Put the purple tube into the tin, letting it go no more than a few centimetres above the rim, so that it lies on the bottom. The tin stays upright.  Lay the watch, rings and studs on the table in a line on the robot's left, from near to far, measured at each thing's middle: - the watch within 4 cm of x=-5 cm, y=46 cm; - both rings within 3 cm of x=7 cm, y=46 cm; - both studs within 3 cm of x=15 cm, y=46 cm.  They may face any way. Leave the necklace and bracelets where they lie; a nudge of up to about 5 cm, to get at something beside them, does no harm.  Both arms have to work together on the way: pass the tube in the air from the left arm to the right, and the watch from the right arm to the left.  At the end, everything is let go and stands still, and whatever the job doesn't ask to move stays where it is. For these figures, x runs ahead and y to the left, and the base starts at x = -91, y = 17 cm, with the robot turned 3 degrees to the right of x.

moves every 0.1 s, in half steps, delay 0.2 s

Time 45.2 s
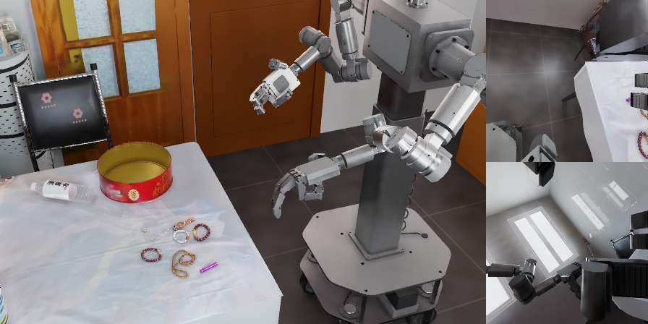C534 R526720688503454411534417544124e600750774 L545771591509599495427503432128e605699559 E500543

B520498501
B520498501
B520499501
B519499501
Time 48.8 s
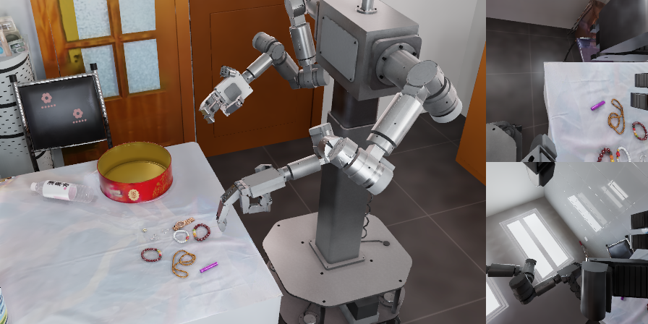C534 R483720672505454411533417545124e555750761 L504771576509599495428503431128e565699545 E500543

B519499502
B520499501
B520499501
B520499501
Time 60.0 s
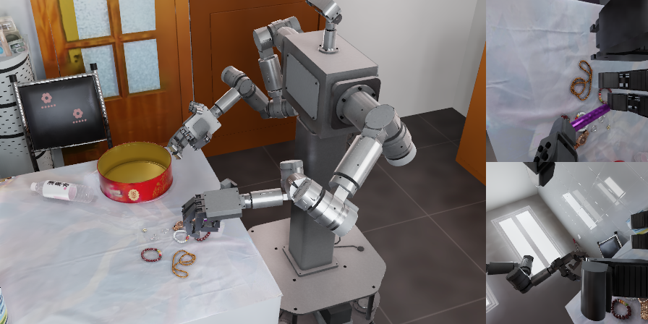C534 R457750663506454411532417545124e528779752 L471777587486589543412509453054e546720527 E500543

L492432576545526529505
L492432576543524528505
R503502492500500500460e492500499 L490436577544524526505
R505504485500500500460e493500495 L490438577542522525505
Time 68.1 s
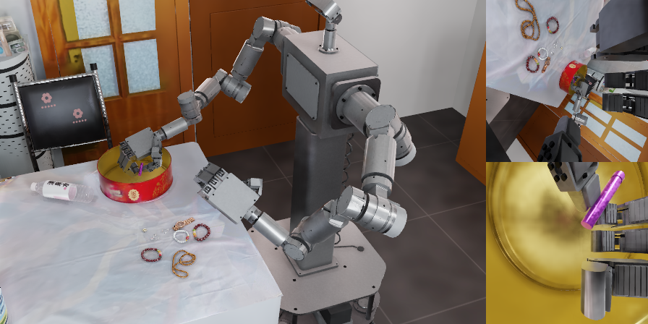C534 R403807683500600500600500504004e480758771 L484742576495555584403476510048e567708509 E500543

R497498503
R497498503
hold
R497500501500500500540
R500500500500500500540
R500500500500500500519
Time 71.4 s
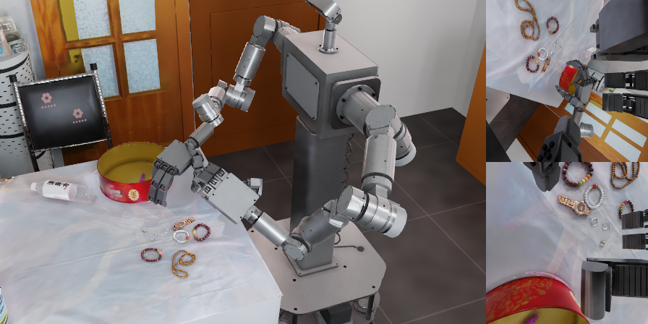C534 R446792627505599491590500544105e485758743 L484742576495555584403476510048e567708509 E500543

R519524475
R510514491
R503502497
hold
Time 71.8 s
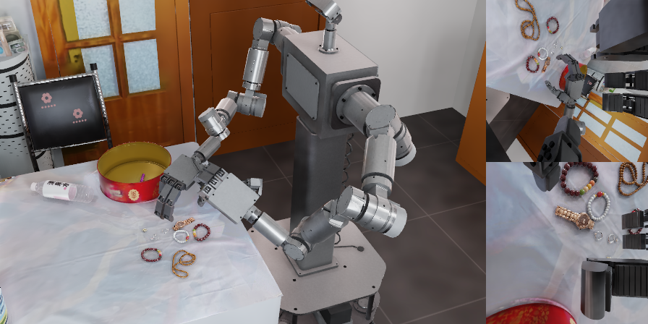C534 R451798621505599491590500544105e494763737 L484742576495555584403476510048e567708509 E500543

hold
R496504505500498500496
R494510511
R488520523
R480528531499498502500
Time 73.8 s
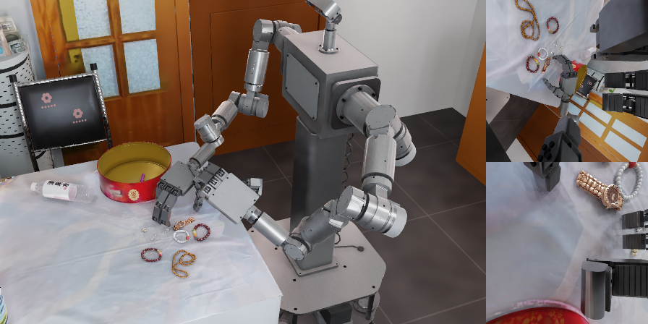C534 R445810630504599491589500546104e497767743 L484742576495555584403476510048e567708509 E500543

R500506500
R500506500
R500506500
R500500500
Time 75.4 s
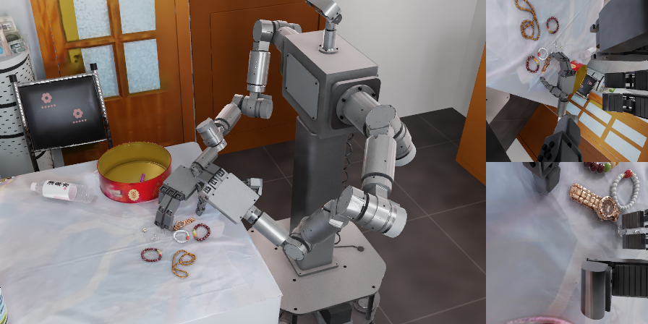C534 R448811625505599490589500546089e501767738 L484742576495555584403476510048e567708509 E500543

R500504500500500500505
hold
hold
hold
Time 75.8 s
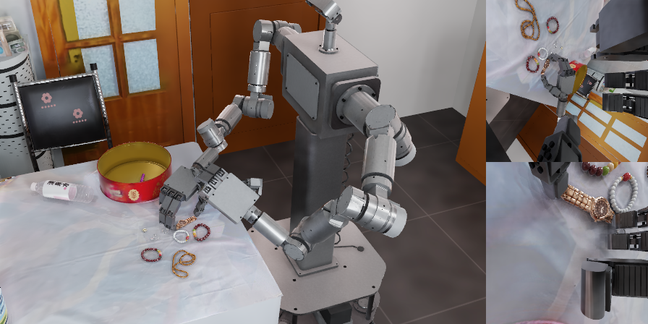C534 R449811624505599490589501546074e499766738 L484742576495555584403476510048e567708509 E500543

R502472501
R500442500
R498460499
R499492502
hold
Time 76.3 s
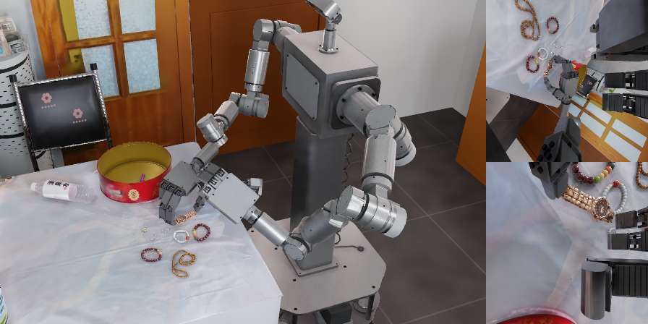C534 R449803624505599489589501546074e496765739 L484742576495555584403476510048e567708509 E500543

hold
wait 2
R501488498
R500474500
R504450501493504489500
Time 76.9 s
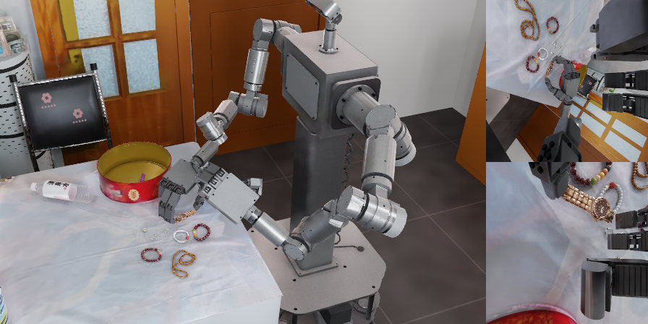C534 R449804625505599491589500546074e494764740 L484742576495555584403476510048e567708509 E500543

R508432503488508479500
R514422503482512468500
R520422505476516460500
R521422507474518455500
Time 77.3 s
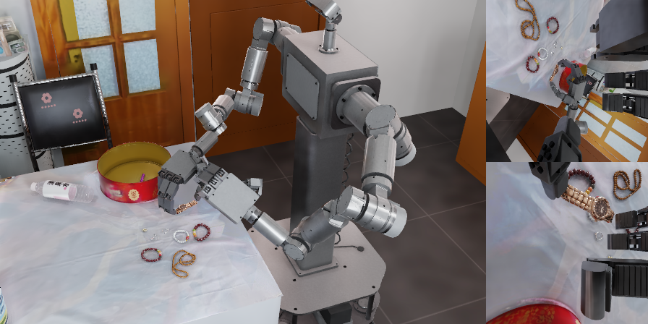C534 R452788625522595479591488541074e491763742 L484742576495555584403476510048e567708509 E500543

R521422505472518452500
R519430507472518454500
R519438507474518455500
R516456508474518453500e511510506
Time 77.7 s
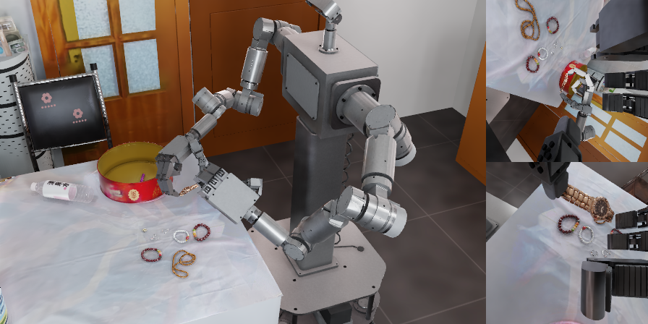C534 R455773627548576456587464533074e493764744 L484742576495555584403476510048e567708509 E500543

R514470509472516452500e513512511
R509480512475516457500
R511482512474518455500
R511482510472518454500
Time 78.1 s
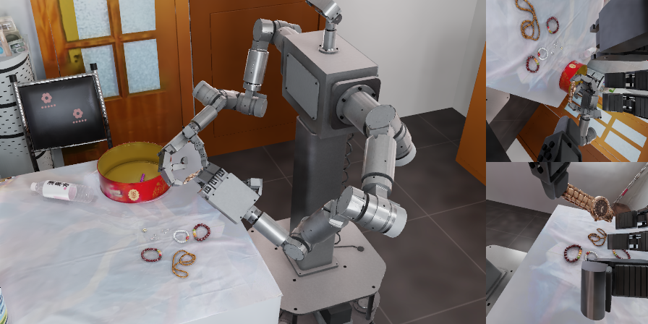C534 R458766629562546436575442532074e499768744 L484742576495555584403476510048e567708509 E500543

R511484510472518452500e534518506
R511484510474518455500e528514506 L495502509500500500510
R509484512475516457500 L490504518500500500510
R509484512474516455500 L480504533500500500506
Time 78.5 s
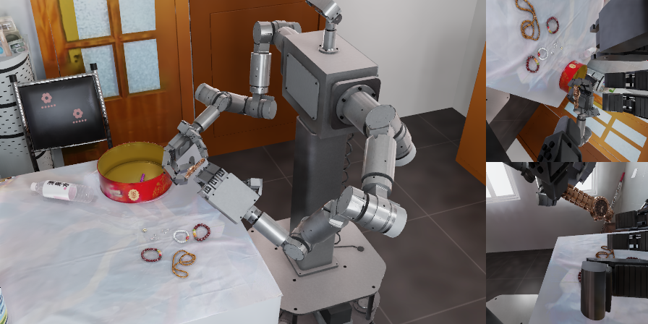C534 R460762631562508422556426537074e509772743 L484742577495555584403476510054e566709510 E500543

R511482510474518453500 L473504546
R511482510474518453500 L469504552
R509482510472518454500e550508490 L469504552
R509484510474518455500e548506491 L469504552
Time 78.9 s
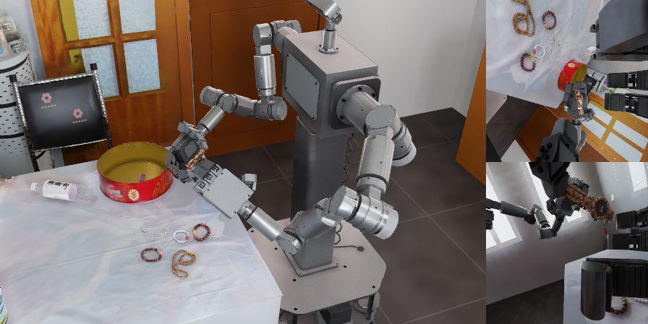C534 R462758633547471417534418547074e520774741 L478743586495555583403476510057e560712513 E500543

R511484510476516455500 L469504552
R511480510472516454500 L468504554
R511482510472518454500 L468504554
R515486493479514463500e538494482 L468504554
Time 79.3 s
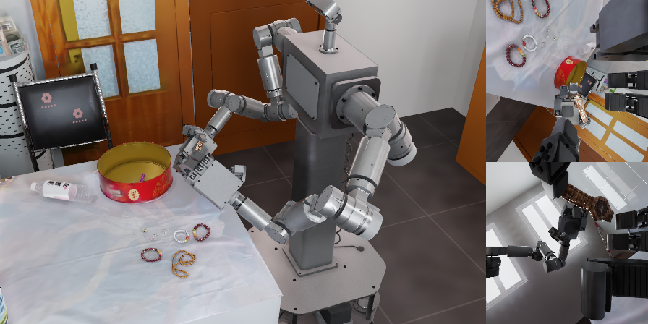C534 R464754636521442421512422561074e531774737 L471744597495555583403476509057e553715519 E500543

R517490476485510471500e515496486 L469504552
R516494472491506484500 L471504551
R513500471498502495500 L472504548e462502542
R507500481e479504505 L478504537e468496535
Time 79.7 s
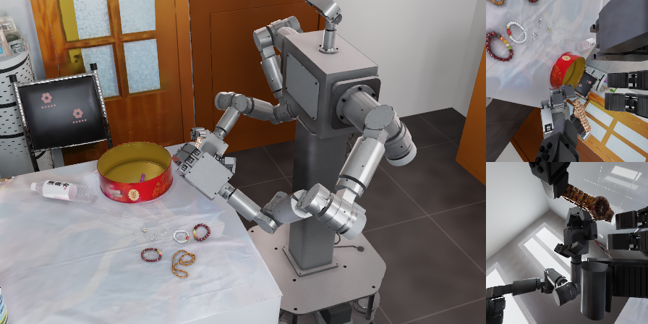C534 R467751632504432427503427568074e536773734 L464745608495555583403476509057e546718526 E500543

R501500496e468512518 L485500524
L494500511
hold
hold
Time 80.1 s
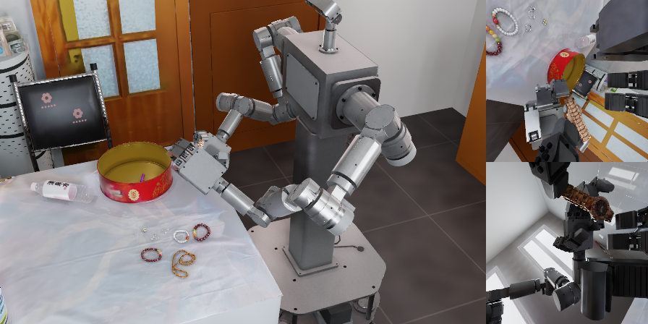C534 R468752630504432427502427568074e535773734 L461745612495555584403476509057e542719530 E500543

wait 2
L497506508500500500492
L497510516500500500492
L497518531
L496526541
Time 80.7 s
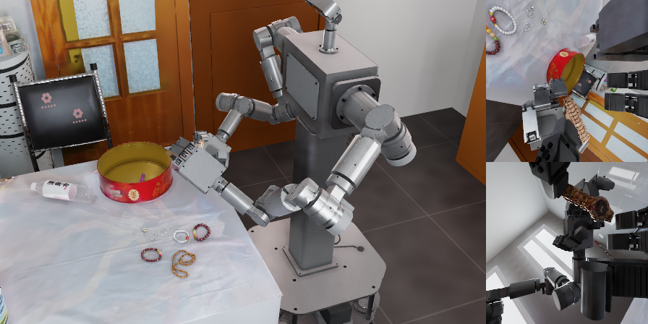C534 R468752630504432427502427568074e534773734 L461746615495555583403476510047e541721532 E500543

L496526541
L497522537e481512536
L499518527e483504530
L501516522
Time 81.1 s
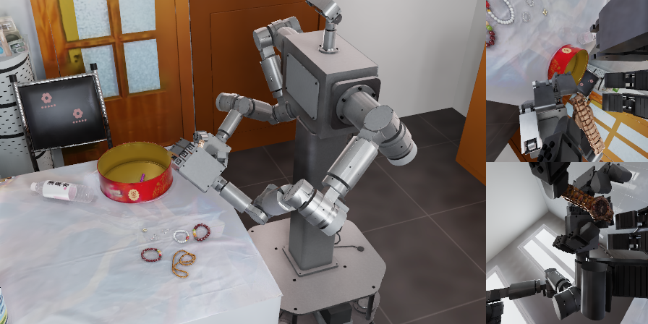C534 R468752630504432427502427568074e534773734 L460751622495555584403477509048e539724537 E500543

L498508512500500500468
L500504506500500500468
L499502502500500500505
hold
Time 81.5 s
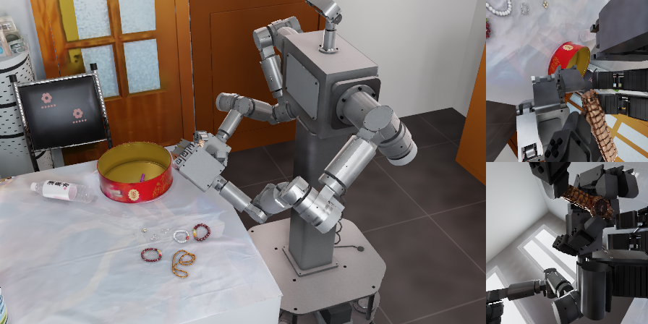C534 R468752630503432427502427568074e534773734 L460753625495555583403476509019e537725541 E500543

hold
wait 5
R500500500500500500528
R500500500500500500528
R500500500500500500511
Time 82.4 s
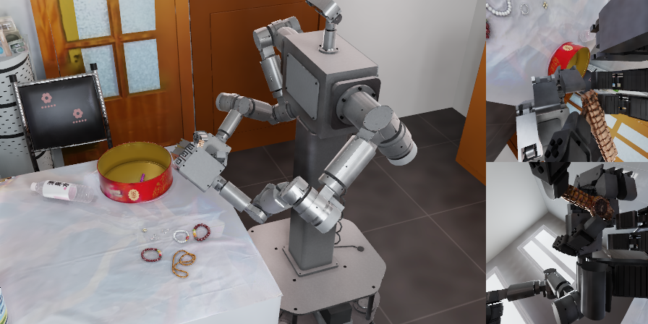C534 R468752630503432427502427568089e534773734 L460753625495555583403476510020e537725541 E500543

hold
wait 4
R500508506 L501500498
R499514515 L501498496
R493520527503502503500 L502490484
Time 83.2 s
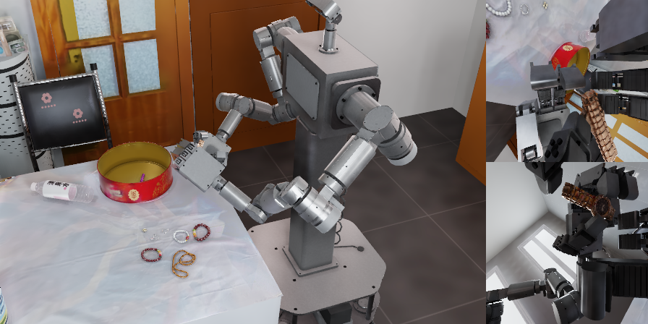C534 R468752630504432427502427568094e534774736 L460753625494555583403476509020e537725540 E500543

R484524539507502505500e479516541 L502482471
R467510546519506511500e460510528 L504488448493500502500
R452496546529508519500 L508500435487502502500
R440488549534510523500 L515528422475502500500
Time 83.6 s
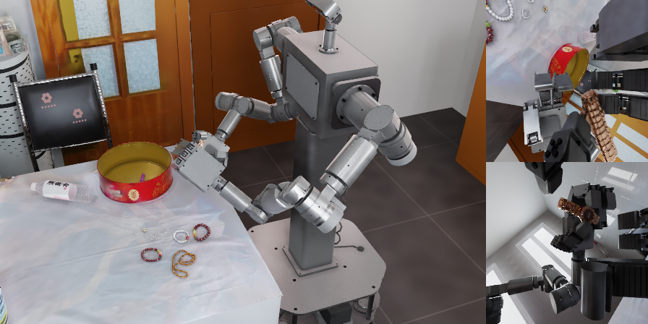C534 R463755639505440420509421560095e529775740 L461750617495557582404476511020e540720535 E500543

R438482550536510523500 L520552414464502500500
R443482554529508519500 L523564411461504501500
R445484559524508517500 L524568409460504500500
R448488564519506513500 L524570409460504500500e537486460
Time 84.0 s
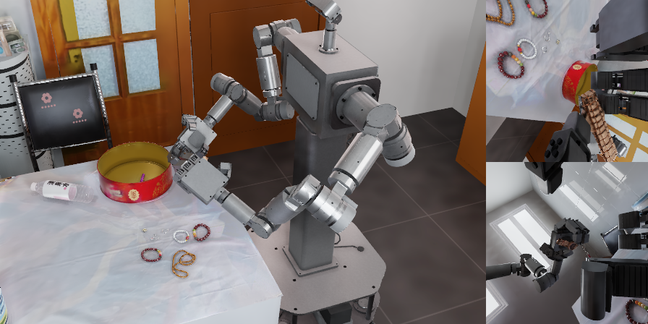C534 R452752648508460409524412541095e519774741 L465759602496574568404479518020e545714527 E500543

R452492568514504509500 L524570409460504500500e537492462
R456494565512504508500e477500522 L524570409461504501500
R459494562512504508500e481498519 L525568411461506501500
R469494544509504505500 L526570409460504500500
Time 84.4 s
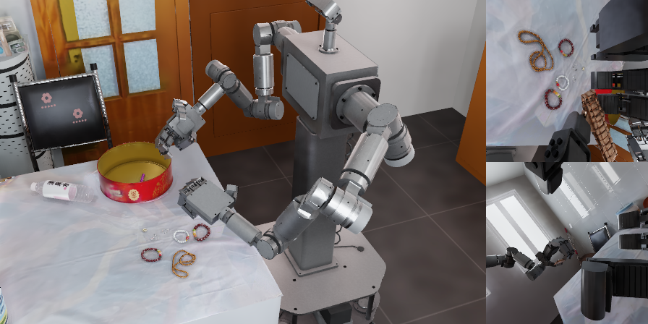C534 R440750664508473404534410528095e511773745 L471777580498592539405487528020e551711520 E500543

R479496529505502504500 L524570409460504500500
R491498514 L525570411460504499500
R498502506 L524570413462504499500e522508485
Re514502486 L518574436472504501500e513530492
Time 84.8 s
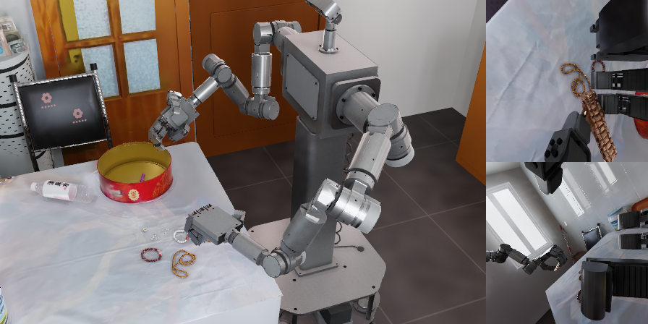C534 R437749670507476403536410524095e509773747 L476791561499599510406496533020e555711517 E500543

Re515500482 L514580456481502500500
L507576481490500499500
L503570499
L501556503
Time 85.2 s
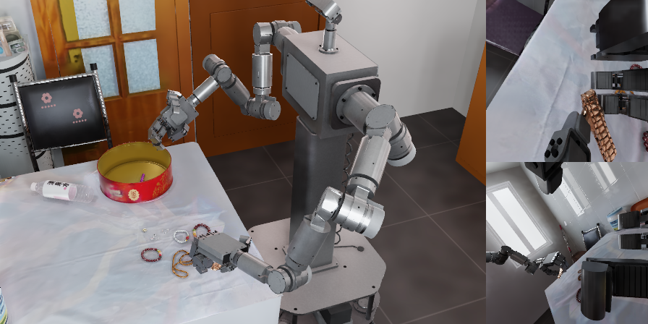C534 R437749670507477403536410524095e510773746 L478807552499600497406500534020e555718518 E500543

L502538501
Re512500483 L501522503
Re513500481 L501512503
L501506503
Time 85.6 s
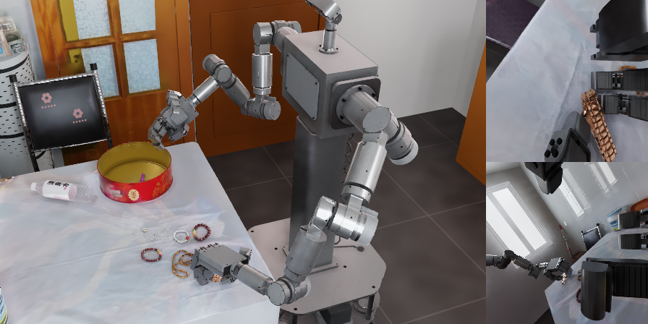C534 R437749670508477403536410524095e510773745 L478814552499600497406500534020e554725521 E500543

hold
hold
hold
L501500498500500500540
L501500498500500500540
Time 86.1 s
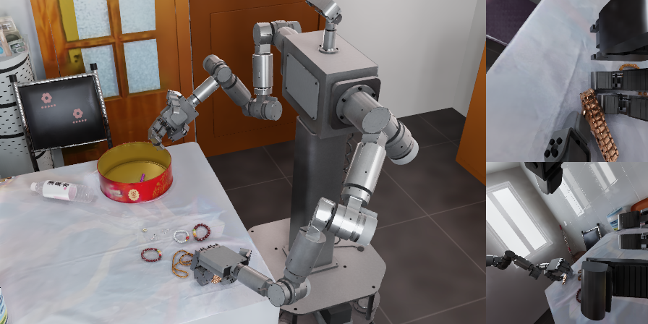C534 R437749670507477403536410524095e511773744 L478814552499600498406500534025e554726522 E500543

L500500500500500500521
L500502500500500500512
L500502500500500500511
L500502500500500500510
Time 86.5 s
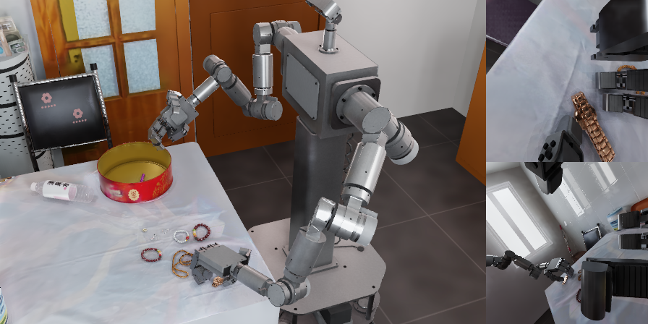C534 R437749669507477403536410524095e512773744 L478814552499600499406499534039e554726521 E500543

L502504501500500500510
L502504501500500500510
L500502500500500500509
L501492498498500499509
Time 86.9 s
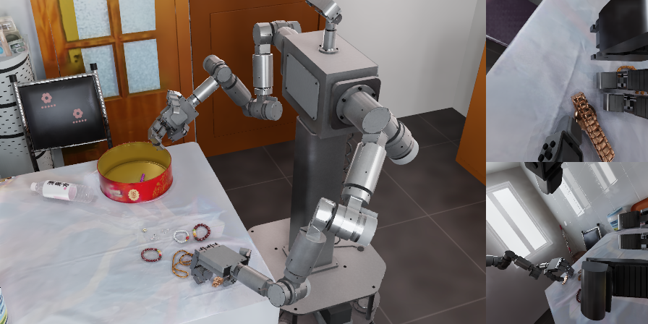C534 R437749669507477403536410525095e512773744 L478814552498600499406499534040e554726521 E500543

L501480498498500499509
L502460501500500500508
L501442498
L498450495
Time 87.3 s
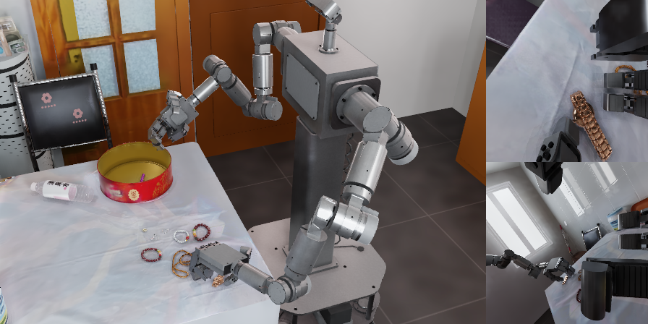C534 R437749669508477403536410525095e512773744 L479810553499600498406500535052e555722520 E500543

L499466497
L500484500
L498496499
hold
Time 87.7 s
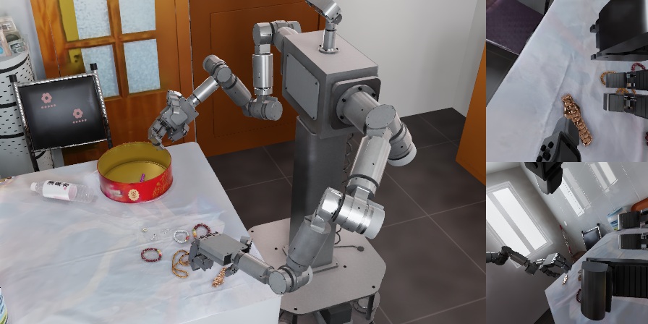C534 R437749669508477403536410525095e511773744 L479802553499600498406500534052e556715517 E500543

hold
B505499501
B510497502
B514495503
B517493503
B518492503
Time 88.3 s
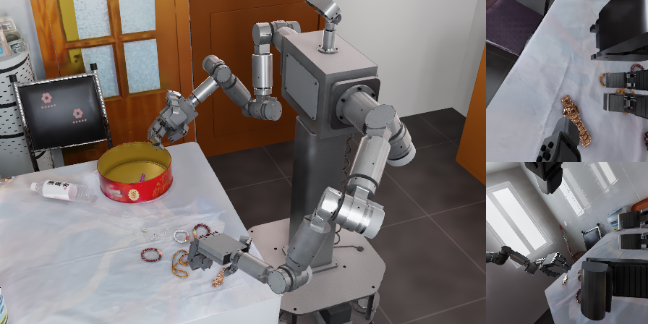C534 R435749669508477403536410525095e509773743 L477802552499600498406500534052e554714516 E500543

B518491504
B518491504
B518491504
B518491504
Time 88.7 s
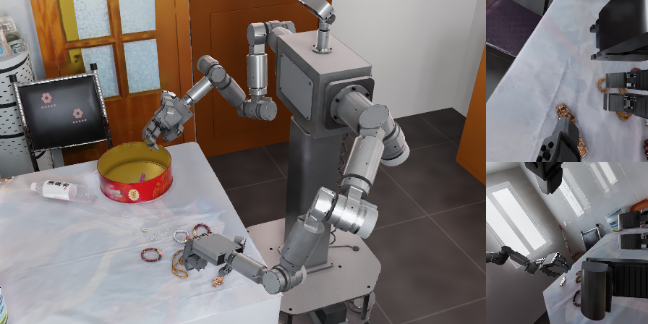C534 R431749668508477403536410525095e505773743 L473802552499600498406500534052e551714517 E500543

B518491504
B518491504
B518491504
B518491504
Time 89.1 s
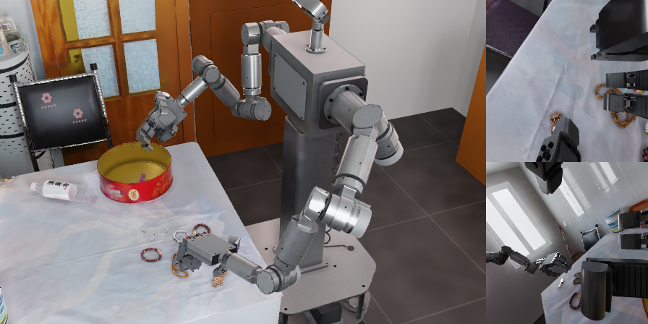C534 R426749668509477403536410525095e499773743 L469802552499600498406500533052e547714517 E500543

B518491504
B518491504
B518491504
B518491504
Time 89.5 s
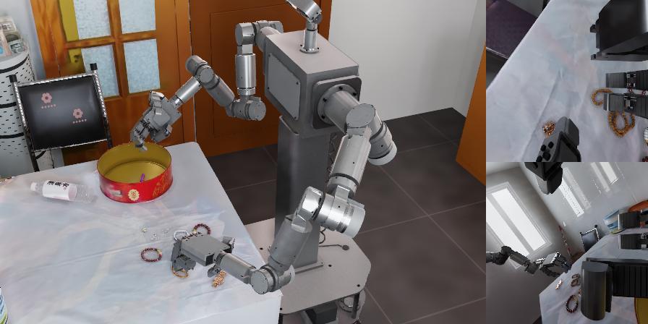C534 R421749667510477403536410525095e494773743 L465802552499600498405500532052e543714517 E500543

B518491505
B518491505
B518491504
B518491504
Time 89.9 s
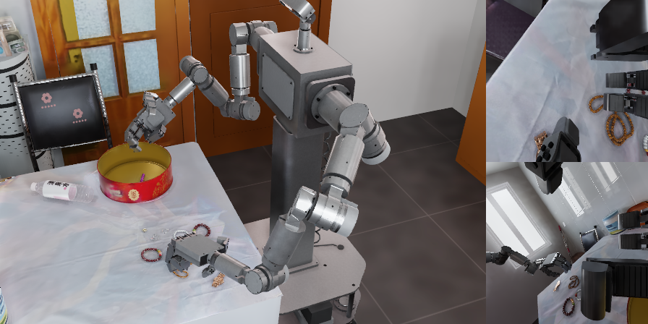C534 R416749666510477403535410526095e488773743 L461802551499600498405500532052e540714517 E500543

B518491504
B518491504
B518491504
B518491504
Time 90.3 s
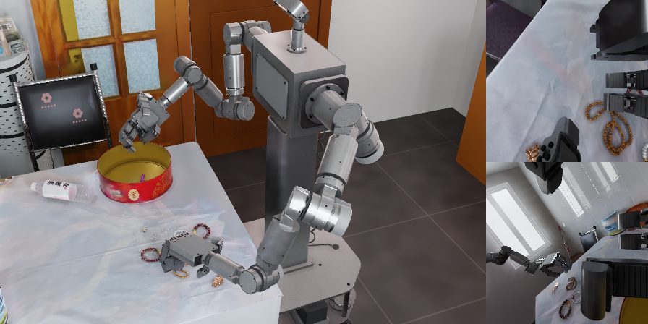C534 R410749666511477403535410526095e482773743 L456802551499600498405500531052e535714518 E500543

B518491505
B518491504
B518491504
B518491504
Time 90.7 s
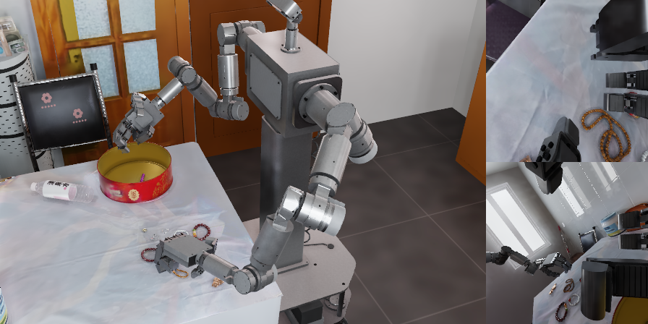C534 R406749665512477403535410526095e477773743 L453802550499600498405500530052e532714518 E500543

B518491505
B518491505
B518491504
B518491504
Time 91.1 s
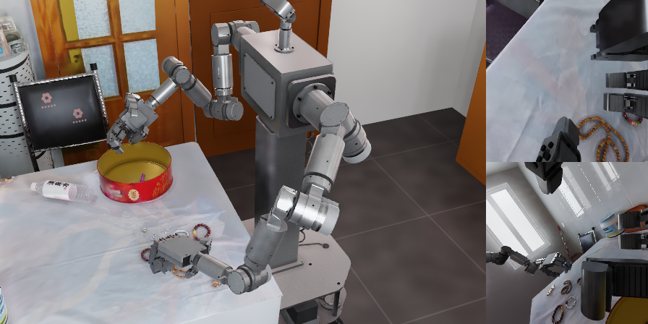C534 R401749664513477404535410526095e471773742 L448802550499600498404500529052e528714518 E500543

B518491504
B518491504
B518491504
B518491504
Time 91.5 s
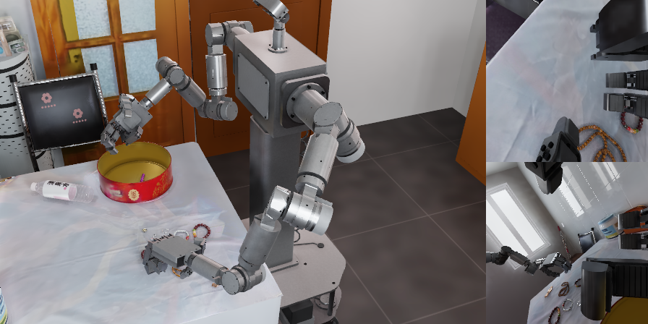C534 R396749663513477404535410527095e466773742 L444802549499600498404500529052e524714518 E500543

B518491505
B517491504
B513493503
B508495502
